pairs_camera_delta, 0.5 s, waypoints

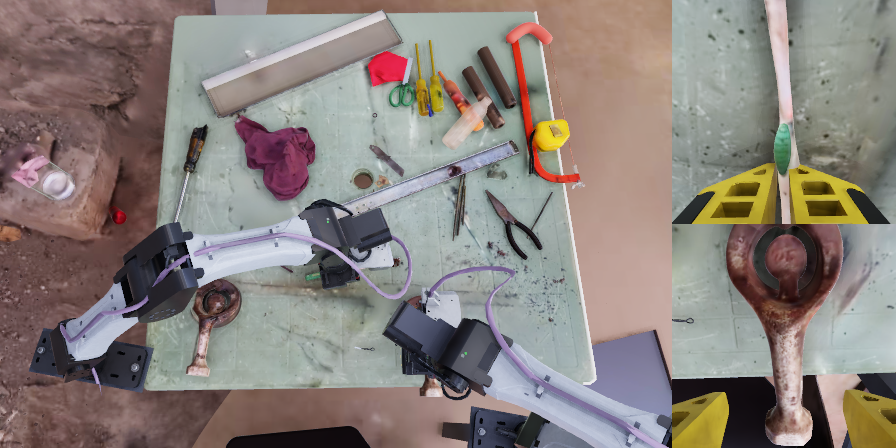R 161 215 921, 1 20 98, 100 -1 0, 59. L 11 86 1068, 13 30 95, 18 93 -32, 6. Camera 1051, 0 -32 -95

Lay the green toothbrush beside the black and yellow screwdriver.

R: position x=+0 y=+0 z=+0 grip=+1 | L: position x=-82 y=-57 z=-62 rotation rx=+0.4 ry=-3.3 rz=-17.0 grip=-6
